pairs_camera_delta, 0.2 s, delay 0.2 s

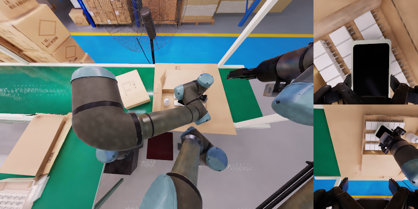R 382 -130 417, 4 -13 99, -100 -2 3, 87. L 256 -11 731, 3 37 93, -53 79 -30, 80. Camera 776, -4 -37 -93

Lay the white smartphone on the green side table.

L: position x=-50 y=-30 z=-72 rotation rx=+0.0 ry=+0.3 rz=-0.5 grip=-18
